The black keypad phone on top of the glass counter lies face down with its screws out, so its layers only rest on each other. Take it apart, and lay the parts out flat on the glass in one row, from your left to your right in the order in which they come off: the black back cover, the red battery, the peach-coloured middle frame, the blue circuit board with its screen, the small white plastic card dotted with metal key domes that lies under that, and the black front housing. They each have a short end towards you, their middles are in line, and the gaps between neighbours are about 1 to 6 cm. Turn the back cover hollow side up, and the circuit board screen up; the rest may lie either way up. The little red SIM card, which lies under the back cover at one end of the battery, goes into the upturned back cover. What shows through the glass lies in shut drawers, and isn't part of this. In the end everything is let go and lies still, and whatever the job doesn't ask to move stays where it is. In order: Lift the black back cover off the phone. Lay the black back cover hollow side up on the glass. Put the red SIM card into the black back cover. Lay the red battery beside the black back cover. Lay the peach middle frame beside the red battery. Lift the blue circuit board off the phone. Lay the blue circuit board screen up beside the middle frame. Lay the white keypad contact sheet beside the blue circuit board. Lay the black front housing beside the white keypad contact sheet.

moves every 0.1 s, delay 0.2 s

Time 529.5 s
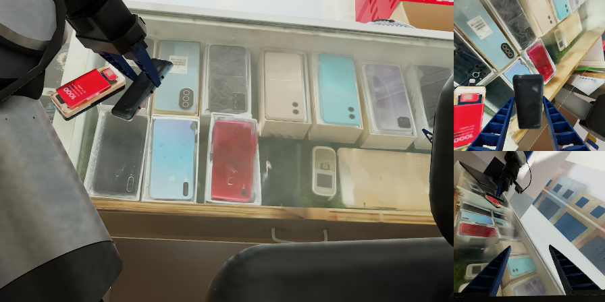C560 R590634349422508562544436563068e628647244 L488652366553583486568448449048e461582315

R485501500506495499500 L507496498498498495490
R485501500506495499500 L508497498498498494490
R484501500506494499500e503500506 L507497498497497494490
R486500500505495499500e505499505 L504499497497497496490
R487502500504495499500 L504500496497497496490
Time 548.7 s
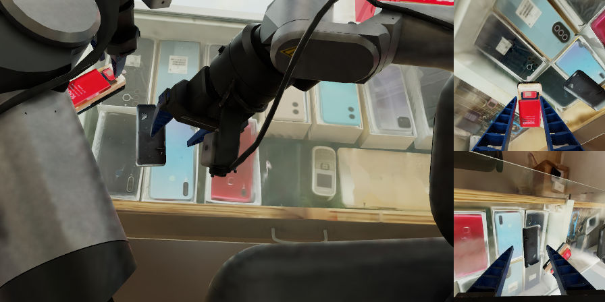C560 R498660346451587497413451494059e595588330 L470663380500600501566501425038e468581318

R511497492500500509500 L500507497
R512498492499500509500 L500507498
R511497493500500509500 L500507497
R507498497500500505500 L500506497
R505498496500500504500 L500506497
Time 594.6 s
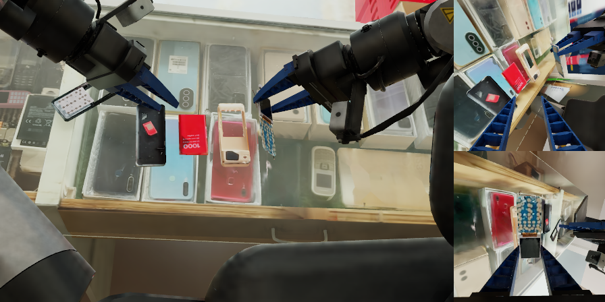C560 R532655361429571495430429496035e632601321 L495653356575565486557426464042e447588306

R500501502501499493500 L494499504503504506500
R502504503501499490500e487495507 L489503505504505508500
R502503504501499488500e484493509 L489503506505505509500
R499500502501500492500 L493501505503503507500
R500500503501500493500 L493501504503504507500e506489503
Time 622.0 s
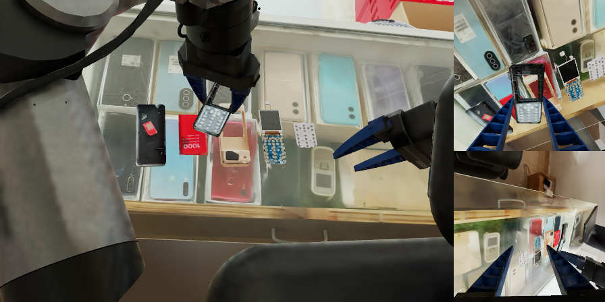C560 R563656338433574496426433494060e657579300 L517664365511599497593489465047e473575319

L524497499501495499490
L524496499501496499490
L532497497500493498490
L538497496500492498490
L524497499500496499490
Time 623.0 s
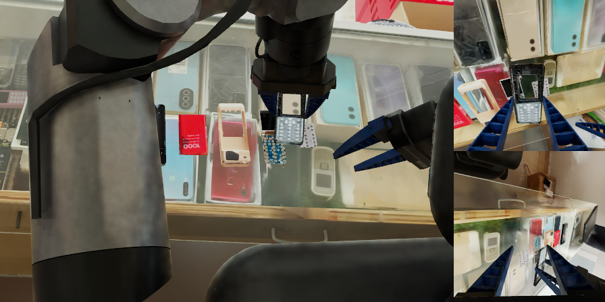C560 R563656338433574496426433494060e657579300 L547663361517599499598483490047e488576322

L532497498500493499490
L535497496500493498490
L522496498501496499490
L517500499501497499490
Re500500501 L511501501e508503499
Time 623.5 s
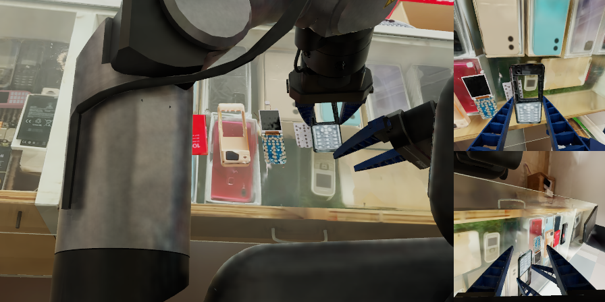C560 R563656338433574496426433494060e657579300 L561663360520598500598480501047e498578322

L511503500500498500490
Re500500501 L507502501e506506500
Re500500500 L504502498e500507501
L506503499500499499490
Re500500500 L506503499e502505500
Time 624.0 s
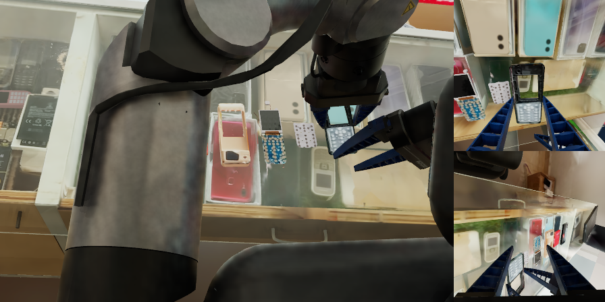C560 R563656338433574496426433494060e657579300 L566664360520598501598480504047e502579321

L507504499500498500490
Re500500500 L504503500e503505500
L503502499
L502505500
L501508500
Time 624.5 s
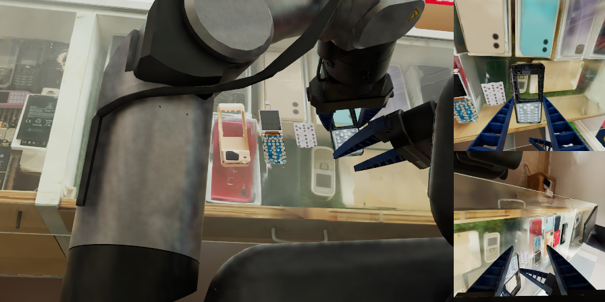C560 R563656338433574496426433494060e657579300 L568665359520598502598480506047e503582321

L501508500
L500507500
L500507500
L499507500
Re500500501 L500504500e500504500
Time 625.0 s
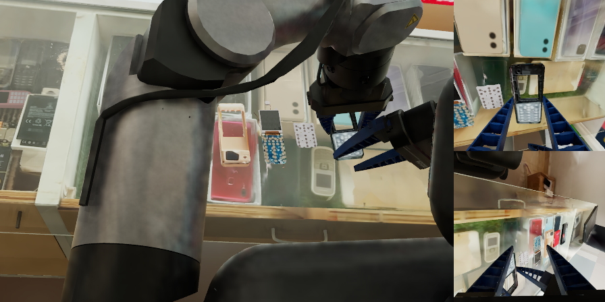C560 R563656338433574496426433494060e657579300 L569668359521598502598479507047e504583321

L500504500
L501504500
L500503500
hold
hold
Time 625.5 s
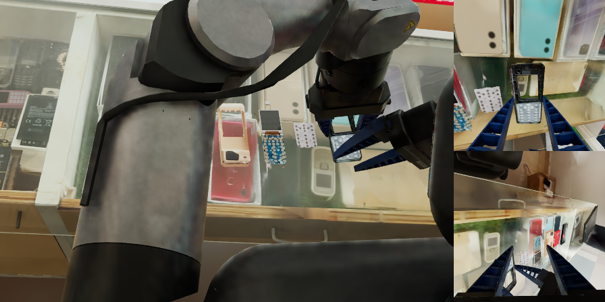C560 R563656338433574496426433494060e657579300 L569670359520598502598479507047e504585321

hold
hold
L500501500500499500514
L500501500500499500513
L499501500500500500508
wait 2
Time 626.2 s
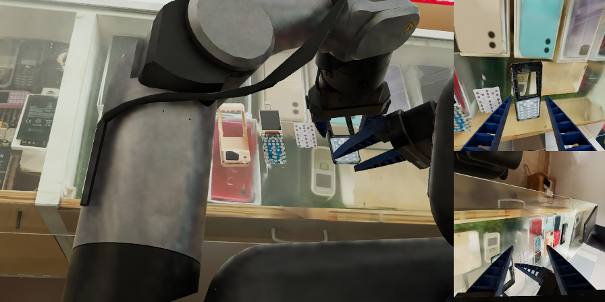C560 R563656338433574496426433494060e657579300 L569670359521598502598479507058e504585321

hold
L500491500
L500483500
L497471502500500500522
L492464502500501501522
L481469504501501503511
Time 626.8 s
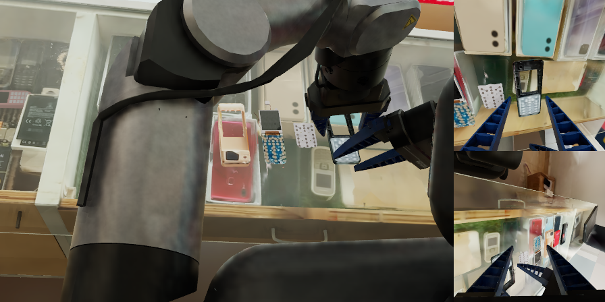C560 R563656338433574496426433494060e657579300 L568667359520598501598480508063e503583322

L474477504501500505500
L470482503501500505500e487476497
L470482503501500505500e488474496
L467481505501500506500
L470482504501500506500
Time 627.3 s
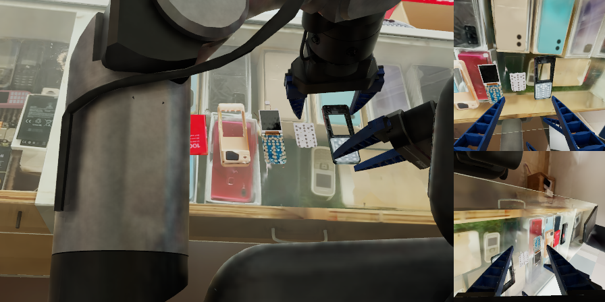C560 R563656338433574496426433494060e657579300 L556655359513599500599487508079e496574321

L476485503501500505500
L481487502501501503500
L484489502501501503500
L487490503e500486495
L493492502e503487496
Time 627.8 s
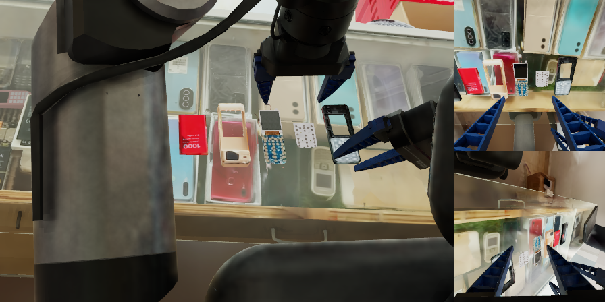C560 R563656338433574496426433494060e657579300 L542649360505600500600495508079e491567320

L493492503501500502500
L495493501
L496493502
L496494502501500501500
L496494501
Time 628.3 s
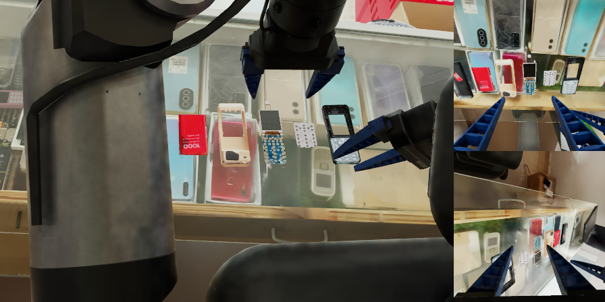C560 R563656338433574496426433494060e657579300 L537647360502600499600498508079e490564318

L497494501
L497494501501500501500
L497495501
L499495501
L500496501
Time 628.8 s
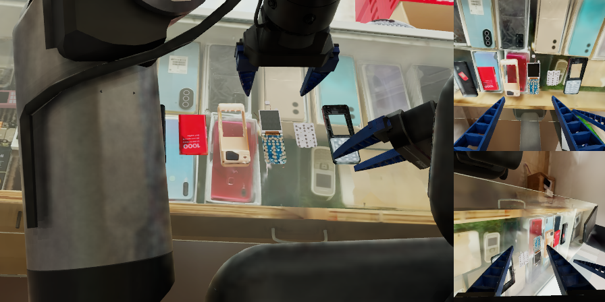C560 R563656338433574496426433494060e657579300 L535646360501600500600499508079e488563318

L501496501
L501496502
L501496502
L501496502
L501498501
hold
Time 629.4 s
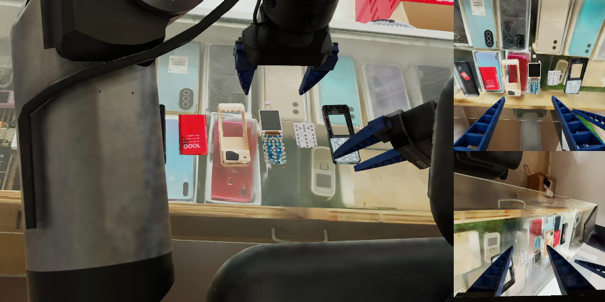C560 R563656338433574496426433494060e657579300 L535646360501600500600499508079e488562318

hold
hold
hold
hold
hold
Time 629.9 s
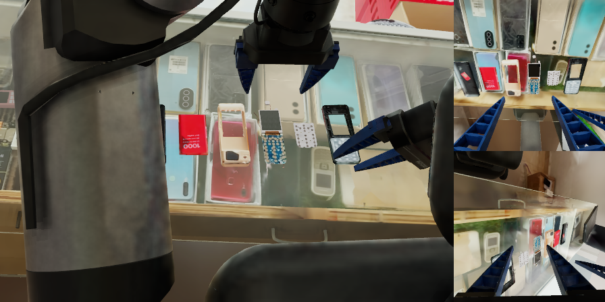C560 R563656338433574496426433494060e657579300 L535645360501600500600499508079e488562318

hold
hold
hold
hold
hold
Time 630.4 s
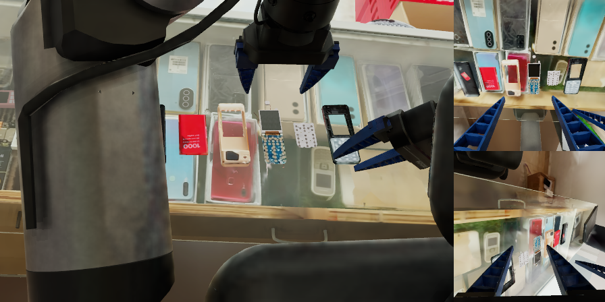C560 R563656338433574496426433494060e657579300 L535645360501600500600499508079e488562318

hold
hold
hold
hold
hold
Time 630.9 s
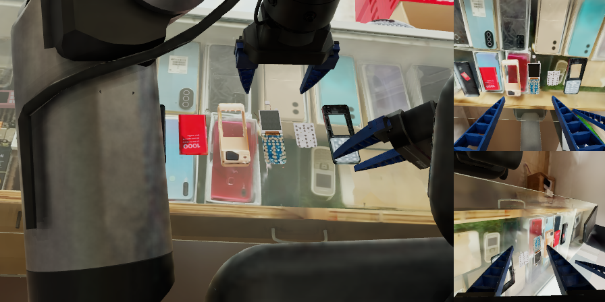C560 R563656338433574496426433494060e657579300 L535645360501600500600499508079e488562318

done
